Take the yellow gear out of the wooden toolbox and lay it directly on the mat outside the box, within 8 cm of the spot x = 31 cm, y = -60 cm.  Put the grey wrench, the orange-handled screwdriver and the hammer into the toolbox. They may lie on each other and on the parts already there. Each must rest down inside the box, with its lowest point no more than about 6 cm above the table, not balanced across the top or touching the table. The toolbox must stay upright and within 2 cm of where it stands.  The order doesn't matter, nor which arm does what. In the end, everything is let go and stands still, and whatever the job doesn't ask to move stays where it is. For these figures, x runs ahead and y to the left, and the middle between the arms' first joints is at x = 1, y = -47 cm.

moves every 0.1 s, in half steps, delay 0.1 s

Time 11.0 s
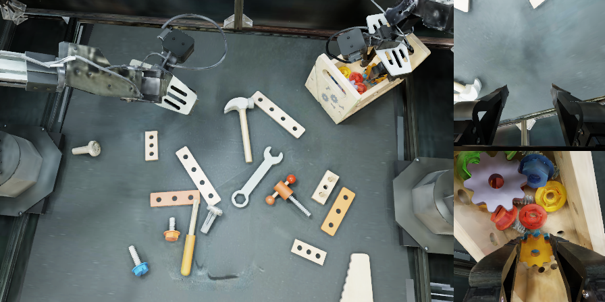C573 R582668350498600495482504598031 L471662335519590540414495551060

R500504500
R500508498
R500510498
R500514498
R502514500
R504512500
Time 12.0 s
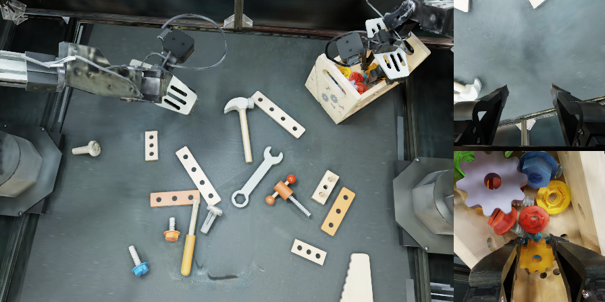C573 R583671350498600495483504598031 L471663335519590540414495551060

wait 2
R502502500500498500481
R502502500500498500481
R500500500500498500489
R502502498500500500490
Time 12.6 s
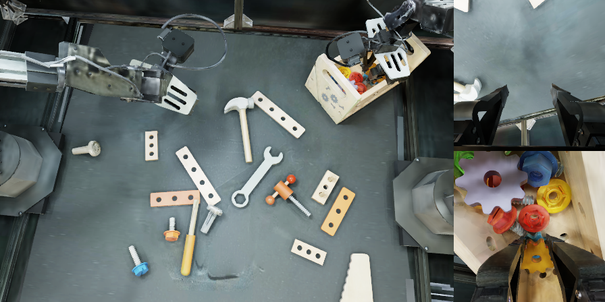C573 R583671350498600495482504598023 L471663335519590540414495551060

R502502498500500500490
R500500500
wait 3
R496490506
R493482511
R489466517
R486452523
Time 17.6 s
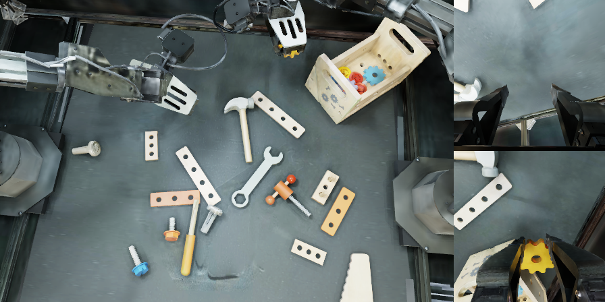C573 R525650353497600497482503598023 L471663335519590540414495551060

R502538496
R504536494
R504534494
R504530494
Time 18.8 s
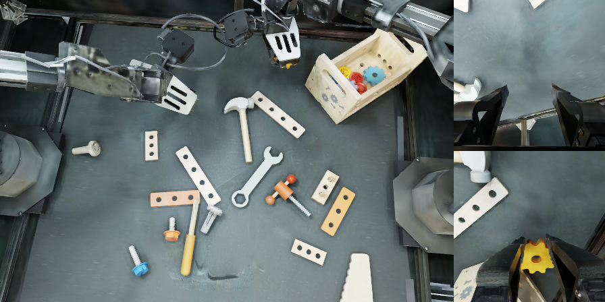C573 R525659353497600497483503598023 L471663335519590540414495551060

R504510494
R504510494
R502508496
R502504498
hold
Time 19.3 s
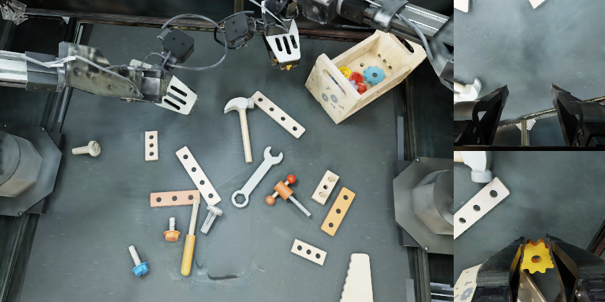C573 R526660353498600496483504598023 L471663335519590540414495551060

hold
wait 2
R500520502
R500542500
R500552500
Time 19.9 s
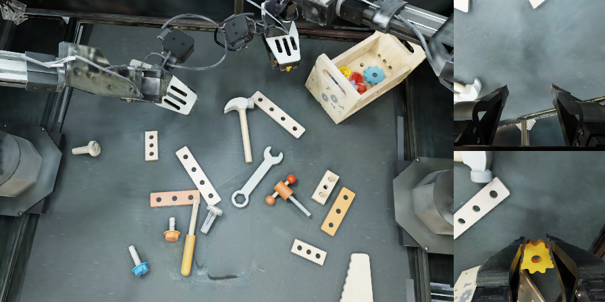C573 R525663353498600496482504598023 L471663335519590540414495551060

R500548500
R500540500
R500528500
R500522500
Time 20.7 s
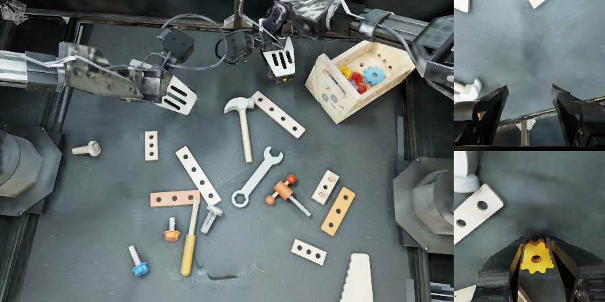C573 R526674353498600496482504598023 L471663335519590540414495551060

R500518500
R500514498
R500508498
hold
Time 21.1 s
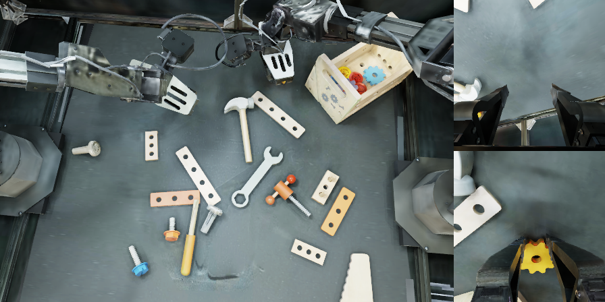C573 R525676353498600496482504598023 L471663335519590540414495551060

hold
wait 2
R500500500500500498514
R500500500500500498510
R500498502500500500506
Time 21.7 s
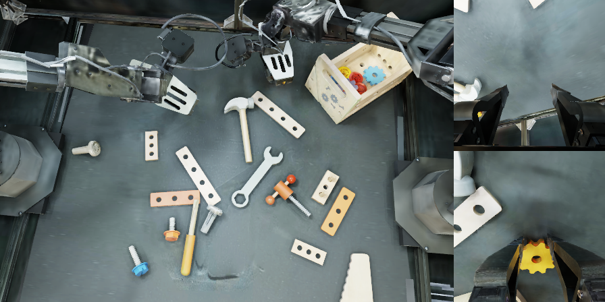C573 R526676352498600495482504598032 L471663335519590540414495551060

R500500504
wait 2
L485486493
L469472486
R492472501 L450448476
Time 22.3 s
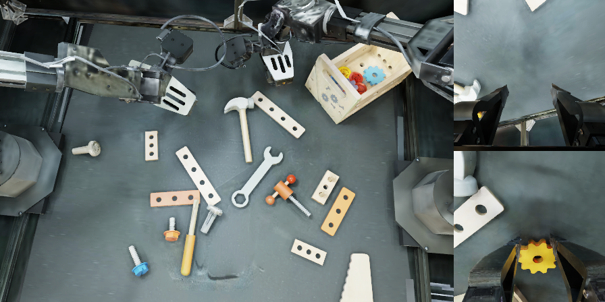C573 R526676352498600495482504598032 L469662334518590540414494551060

R484446499 L437434469
R470422478502494500500 L429428464
R457404459504486502500 L427426462
R449414436504476504500 L433436467
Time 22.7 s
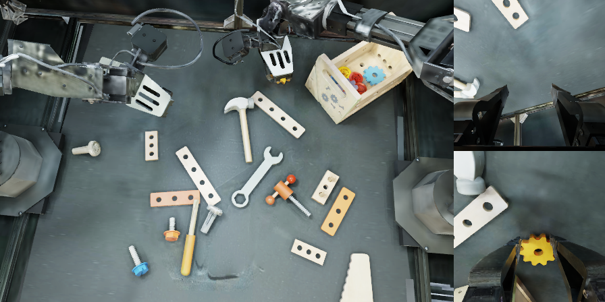C573 R523668350500600494480506598032 L457650328519589541414495551060

R454436425504474504500 L444446474
R460452425504472504500 L450454478
R478468448504480502500 L467470483
R480474445502480502500 L473478486
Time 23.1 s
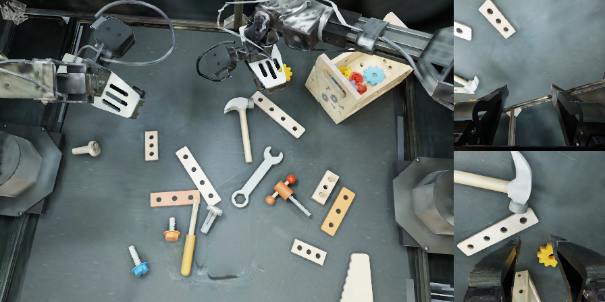C573 R515661338499600496466504594032 L449642324519589541414495551060

R477474438504476502500 L475478488
R472472426504472502500 L473476486
R475476440502480502500 L481482491
R477480440502480502506 L492490495
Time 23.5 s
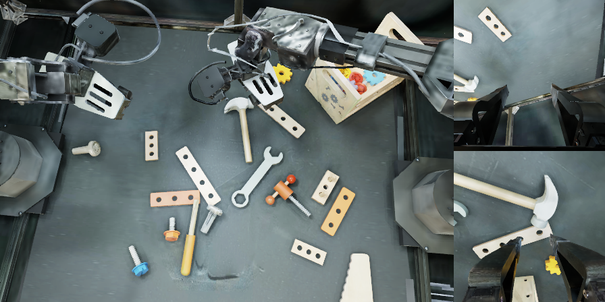C573 R511659327500600496454503589032 L444638322519589541414495551060

R479480437502476502506
R472478426502472502500
R477480442502480502500
R479484439502480502506
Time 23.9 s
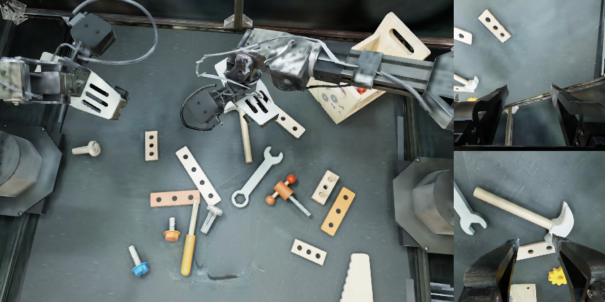C573 R506659316500600497443503582037 L444638322519589541414495551060

R477484436502476502506
R472484424504472502500
R479486439502478502500
R475484440502478502500
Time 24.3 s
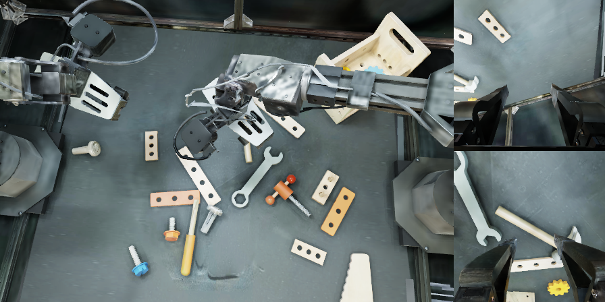C573 R502658305501600497433502574043 L444638322519589541414495551060

R473486440502478502500
R466484426502474502500
R473490442502478502500
R475494440502478502500
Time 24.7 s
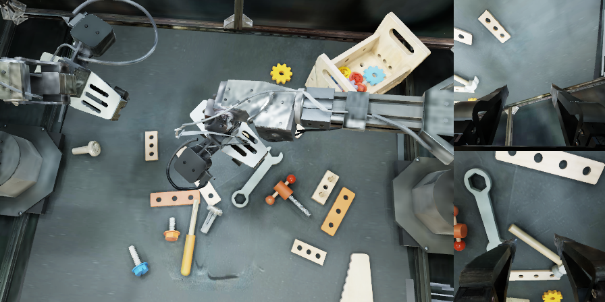C573 R498657295500600498424502565043 L444638322518589541414495551060

R471494438502476502500
R466494426502474500500
R475494442502480500500
R475494440502478500500
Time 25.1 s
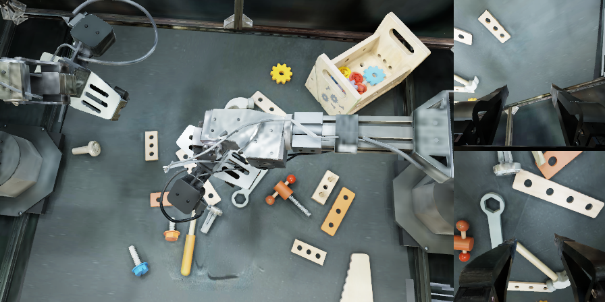C573 R494658284501600499416502555043 L444638322518589541414495551060

R471494438502476502500
R466494426502474502500
R475494440502480502500
R475496440502478502500
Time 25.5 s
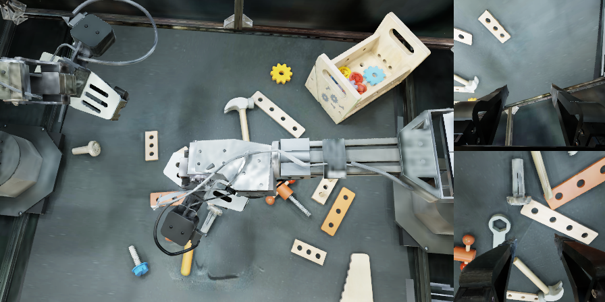C573 R489658274501600499410501544043 L444638322518589541414495551060

R471498436502476500500
R466498426502472500500
R477494440502480500500
R477496442502480502500
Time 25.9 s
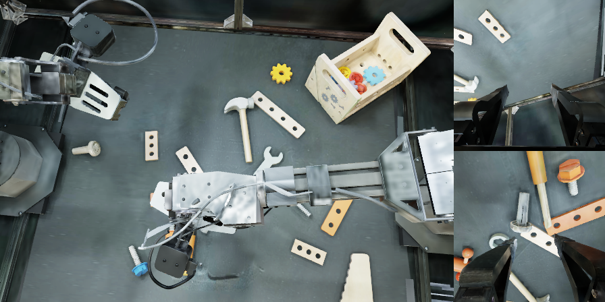C573 R485659264502600500405502532043 L444638322519589541414495551060

R476496448500480502500
R476496448500480502500
R480494447500482502500
R485494457500486502500
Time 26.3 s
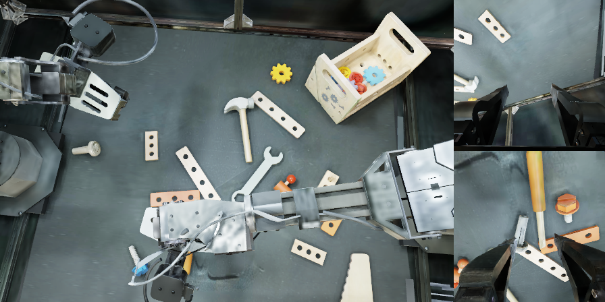C573 R481660256501600501402501522043 L444638322519589541414495551060

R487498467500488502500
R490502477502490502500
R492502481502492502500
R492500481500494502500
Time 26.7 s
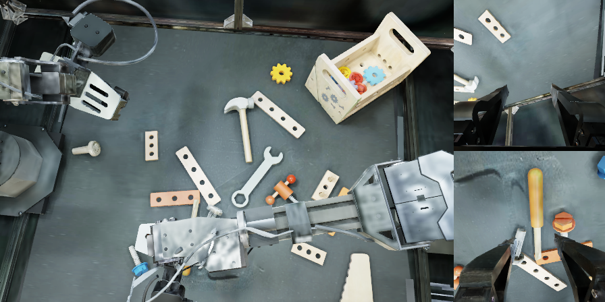C573 R480662252502600501402501517043 L444638322519589541414495551060

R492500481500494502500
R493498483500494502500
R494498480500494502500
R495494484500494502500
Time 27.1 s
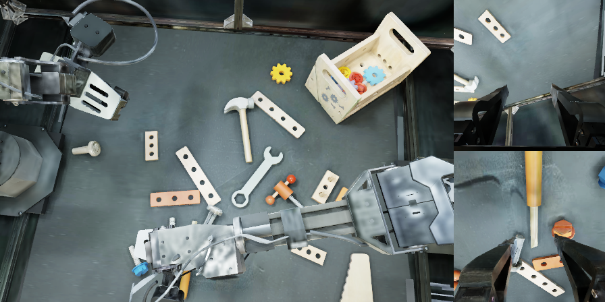C573 R479664250502600501401502516043 L444638322519589541414495551060

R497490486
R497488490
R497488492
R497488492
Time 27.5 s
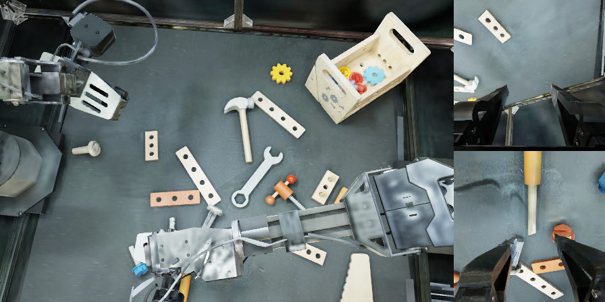C573 R479665249502600501401502515043 L444638322519589541414495551060

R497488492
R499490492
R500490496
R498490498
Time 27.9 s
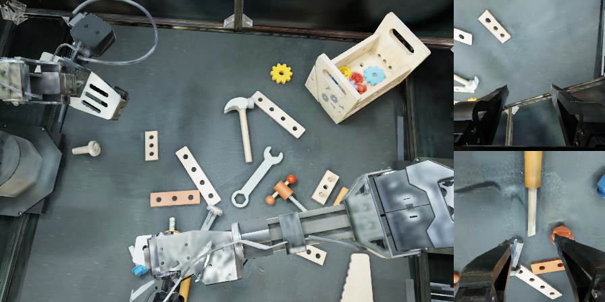C573 R479664248501600501401501513043 L444638322519589541414495551060

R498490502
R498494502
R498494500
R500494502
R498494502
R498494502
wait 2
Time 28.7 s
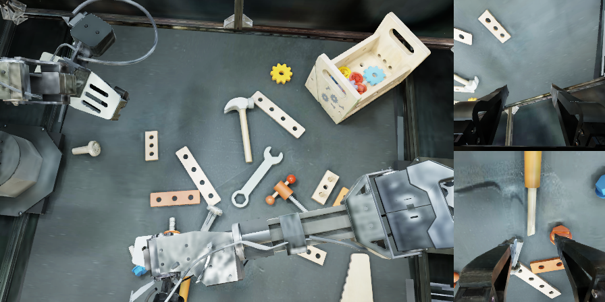C573 R478663248501600501401501513043 L444638322519589541414495551060

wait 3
R498500474490502501500
R494502446480504504500
R490504425474504504500
R489504411470504504500
R493508414472502504500
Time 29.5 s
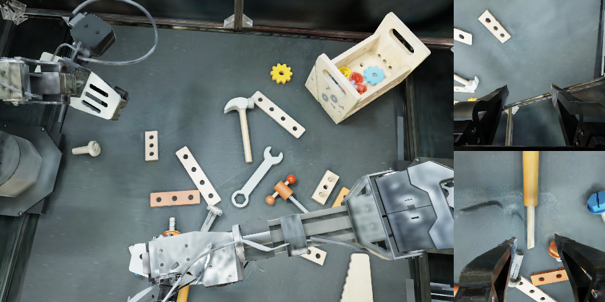C573 R477662239498599488401500515043 L444638322519589541414495551060

R497536438482502499500
R501560460490502499500
R506576479496502494500
R509580487498502494500
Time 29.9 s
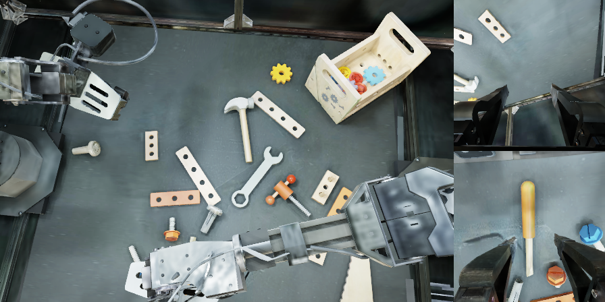C573 R475665231494598479401497516043 L444638322519589541414495551060

R511574493499500492500
R514568495500500494500
R514554495499500492500
R514542495501500492500
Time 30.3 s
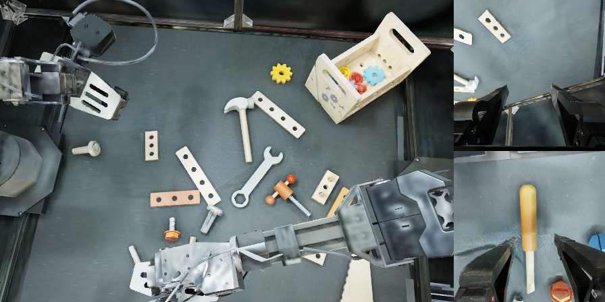C573 R475672231494597478401498516043 L444638322519589541414495551060

R514534495502500494500
R510528497
R510526495
R512526497502500494500
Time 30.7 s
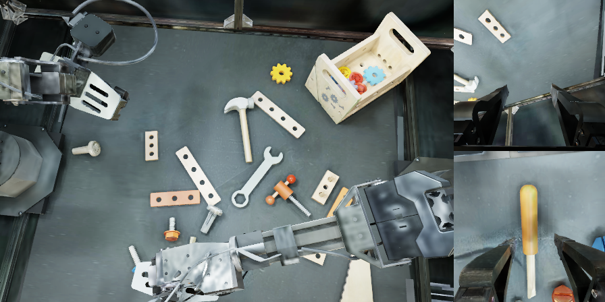C573 R475673231495598479401498516043 L444638322519589541414495551060

R512522495
R510516495
R504510498500500498466
R502506502500500498466
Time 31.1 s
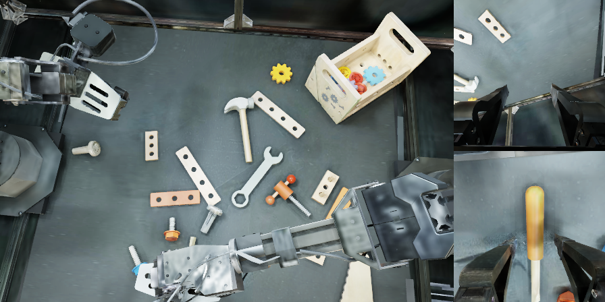C573 R476676230497598479401500516030 L444638322519589541414495551060

R500502500500500500479
R500500502500500500491
R500500502500500500491
R500500500500500500491
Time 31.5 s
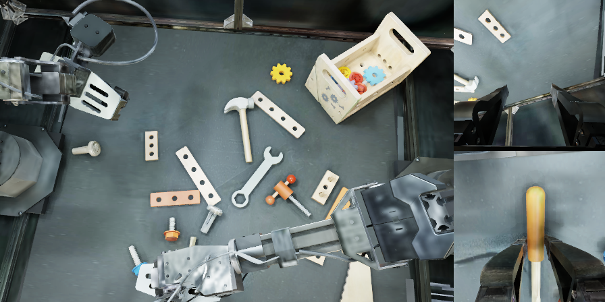C573 R476676230497598479401500516018 L444638322519589541414495551060

R500470500
R500442500
R496402500
R488366499
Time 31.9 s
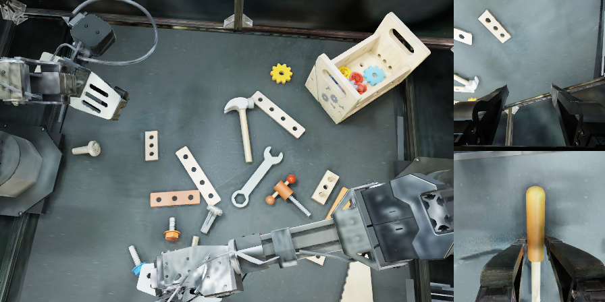C573 R478672230501598480401504516018 L444638322519589541414495551060

R486360499499500508490
R488372499499500508490
R490412499499500508490
R492442499499500508490
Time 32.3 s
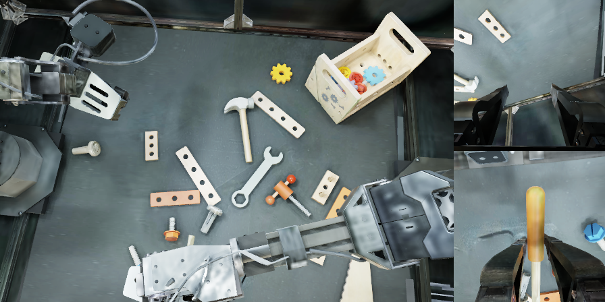C573 R477656230500598480401504516018 L444638322519589541414495551060

R492462499498500506490
R492466499498500506490
R492468499499500508490
R494476498498500506490
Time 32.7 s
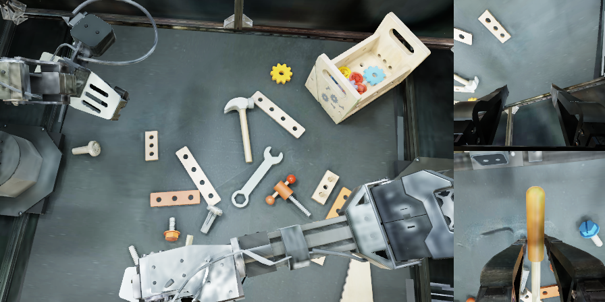C573 R477653230499598480401502516018 L444638322519589541414495551060

R496484500
R498494500
hold
hold
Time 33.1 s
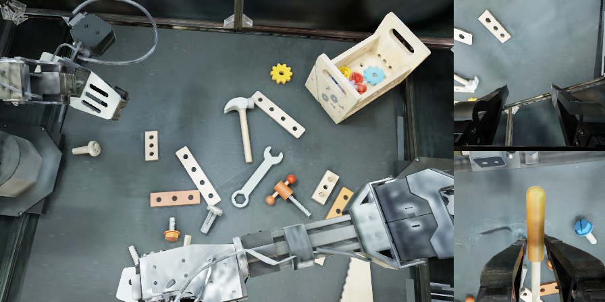C573 R476651230497598479401501516018 L444638322519589541414495551060

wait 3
R514484519500506502490
R529468536498510502490
R549456560498516502490
R561450583498520500490
R569446591498522500490
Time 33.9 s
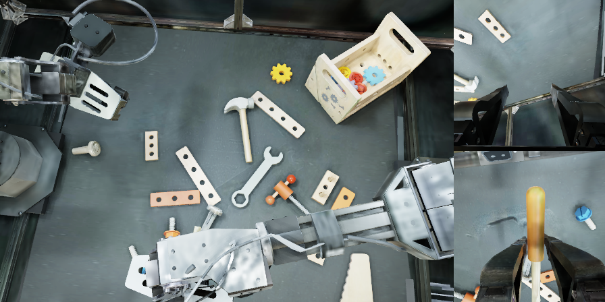C573 R483642238493597478403497522018 L444638322519589541414495551060

R573448590498522500490
R566464577498520498490
R559476565498518496490
R555486562498516496490
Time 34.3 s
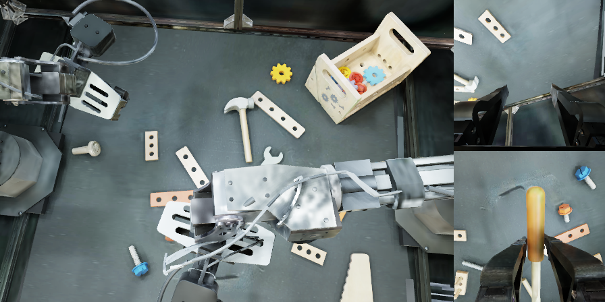C573 R494630252487597478406495534018 L444638322519589541414495551060

R537502539500510496490
R538506543498510496490
R546508550498512496490
R553502560498514496490
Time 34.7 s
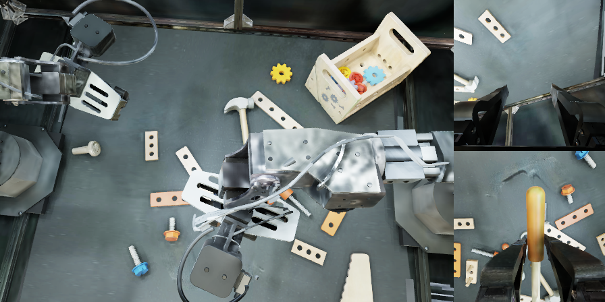C573 R501626260484596478409494540018 L444638322519589541414495551060

R538508547498510496490
R538518545498510494490
R546522548498510494490
R553520562496512496490
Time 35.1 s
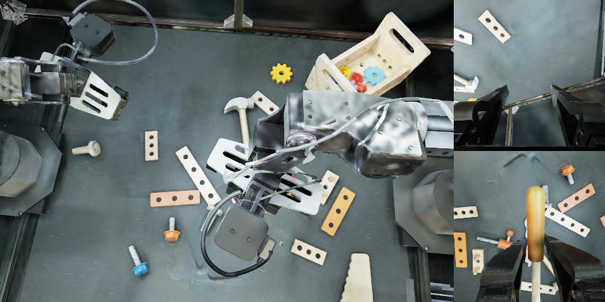C573 R508624268482596478411493546018 L444638322519589541414495551060

R538520547498510494490
R540526547496510494490
R546530548496510494490
R553528564496514494490
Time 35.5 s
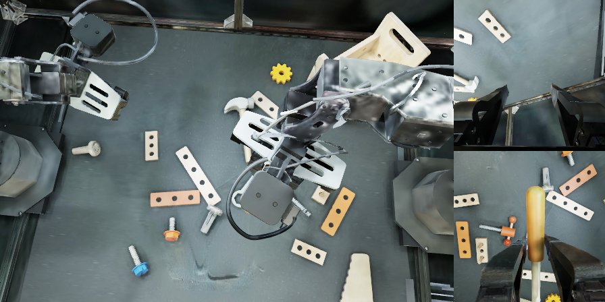C573 R515623277479595478414493551018 L444638322519589541414495551060

R538528547495512492490
R540530543495510492490
R546530546494508494490
R555528562494512494490
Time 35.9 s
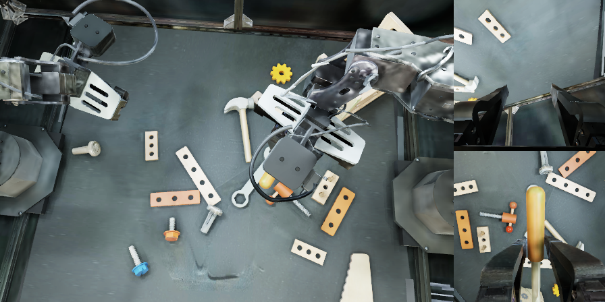C573 R522623286476595478418492556018 L444638322519589541414495551060

R540528547493512493490
R540528543493510493490
R546530546494510494490
R557530562492514495490
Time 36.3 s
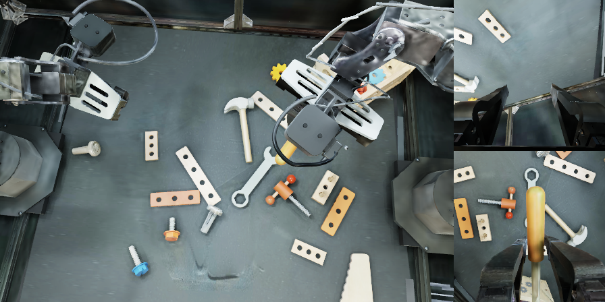C573 R529622295473594479422492562018 L444638322519589541414495551060

R542530545493510493490
R539530541491510493490
R544530545492508495490
R555530560490514495490
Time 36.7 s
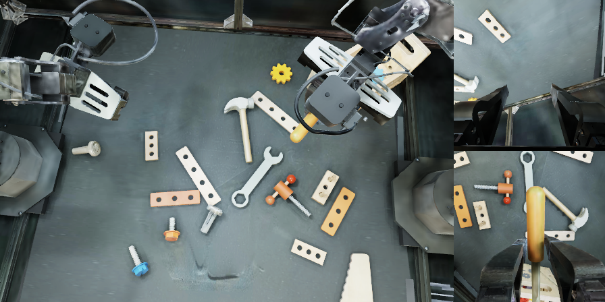C573 R536623304471593480426491566018 L444638322519589541414495551060

R542530543489512493490
R539532541489510493490
R544532545490508495490
R555534560488512495490
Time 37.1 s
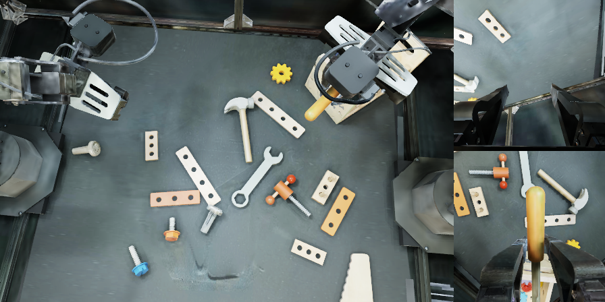C573 R543623313469593481430491571018 L444638322519589541414495551060

R542534543488510495490
R539538539488510495490
R542540545486510495490
R553544558486514495490
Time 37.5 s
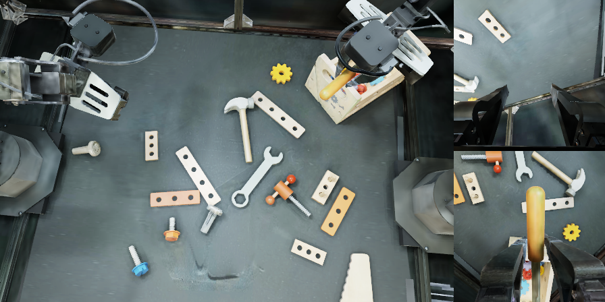C573 R550623322467592481435492575018 L444638322519589541414495551060

R539538541486510495490
R537536541488510497490
R540536549486508497490
R551538564486512499490
